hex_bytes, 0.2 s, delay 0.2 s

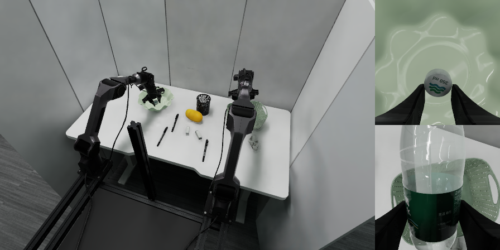R 288 771 893, 16 92 37, 99 -13 -9, 60. L -193 918 1033, 12 98 18, 82 -20 54, 31. Camera 945, 0 74 68, 100 0 0

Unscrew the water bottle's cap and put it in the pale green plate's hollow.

7FB7FC7FF8077FDD3D8C68088097FC800800800BA0
